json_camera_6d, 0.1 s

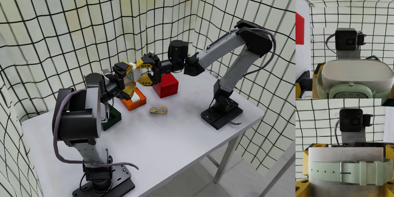R -36 -101 855, -93 25 -25, 2 74 67, 60. L -67 -86 861, 67 -53 52, -5 -74 -67, 94. Camera 750, 0 -74 -68
{"right": {"position": [-0.036, -0.101, 0.855], "rotation": [-0.358, -0.622, 0.697, 0.018, 0.741, 0.671], "gripper": 0.060}, "left": {"position": [-0.067, -0.086, 0.861], "rotation": [-0.740, -0.426, 0.520, -0.050, -0.736, -0.675], "gripper": 0.094}}

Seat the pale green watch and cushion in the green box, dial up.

{"right": {"position": [-0.036, -0.101, 0.855], "rotation": [-0.359, -0.621, 0.697, 0.020, 0.742, 0.671], "gripper": 0.050}, "left": {"position": [-0.068, -0.098, 0.857], "rotation": [-0.743, -0.438, 0.506, -0.049, -0.719, -0.694], "gripper": 0.094}}
